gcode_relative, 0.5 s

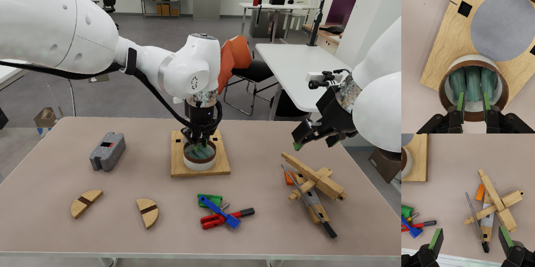R 338 -294 212, 34 6 -94, 17 -99 -1, 82. L 481 -18 86, 0 0 -100, 58 -81 0, 31. Camera -78 -1 563, 79 -2 -61, -1 -100 3

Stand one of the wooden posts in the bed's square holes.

T2 G91 G1 X0.0 Y0.0 Z15.2 A0.0 B0.0 C0.0 S31.5
